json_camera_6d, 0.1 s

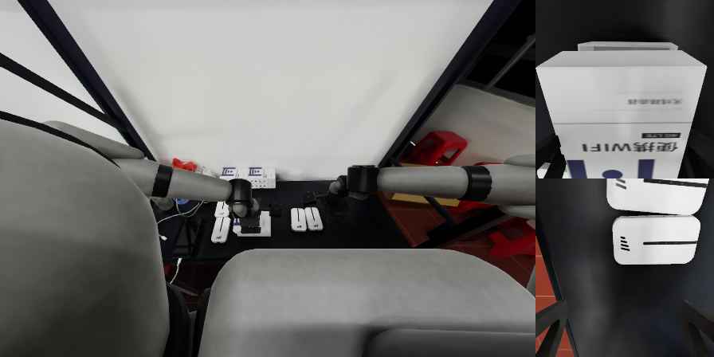R 224 129 562, 1 70 71, 0 -71 70, 89. L -53 164 590, 8 57 82, 1 82 -57, 86. Base. Camera 609, 0 -70 -72
{"right": {"position": [0.224, 0.129, 0.562], "rotation": [-1.000, 0.009, 0.005, -0.003, -0.714, 0.700], "gripper": 0.089}, "left": {"position": [-0.053, 0.164, 0.590], "rotation": [0.997, -0.055, -0.063, 0.010, 0.822, -0.569], "gripper": 0.086}, "base": [0.000, 0.000, 0.000]}

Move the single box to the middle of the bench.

{"right": {"position": [0.224, 0.129, 0.562], "rotation": [-1.000, 0.008, 0.005, -0.002, -0.714, 0.700], "gripper": 0.090}, "left": {"position": [-0.049, 0.161, 0.593], "rotation": [0.997, -0.052, -0.062, 0.008, 0.825, -0.566], "gripper": 0.080}, "base": [0.000, 0.000, 0.000]}
